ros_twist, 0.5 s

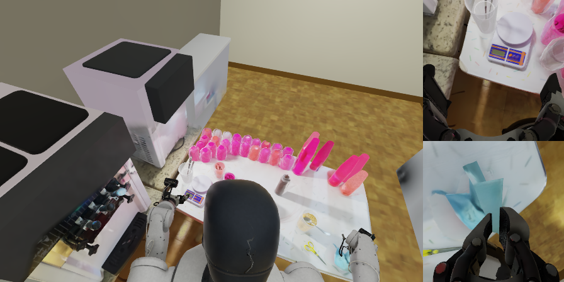R 201 -727 100, 1 -41 -91, -77 -59 26, 9. L 455 247 271, 80 -12 -59, -16 -99 -1, 121. Camera -77 49 1285, 68 1 -73, 3 -100 1

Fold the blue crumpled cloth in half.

right_twist: {linear: {x: 0.029, y: 0.037, z: 0.036}, angular: {x: 0.38, y: -0.31, z: -0.38}}
right_gripper: {position: 0.000}
left_twist: {linear: {x: 0.000, y: 0.000, z: 0.000}, angular: {x: 0.00, y: 0.00, z: 0.00}}
left_gripper: {position: 0.121}
